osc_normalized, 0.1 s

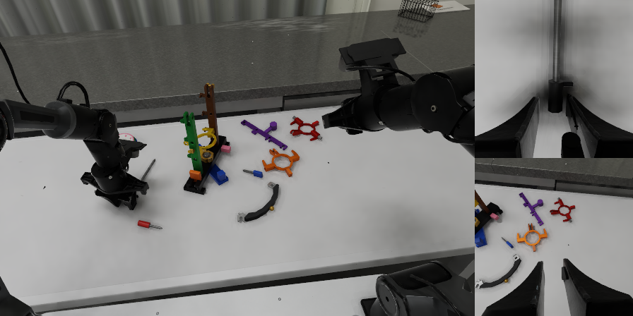R 247 -247 244, 69 10 -71, 16 -99 2, 16. L 304 201 15, 7 -1 -100, -32 -95 -1, 29. Camera -172 -31 582, 72 -4 -70, -9 -99 -4

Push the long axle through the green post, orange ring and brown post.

[0.000, 0.000, 0.000, 0.000, 0.000, 0.000, 0.69, 0.000, 0.000, 0.000, 0.000, 0.000, 0.000, 0.44]
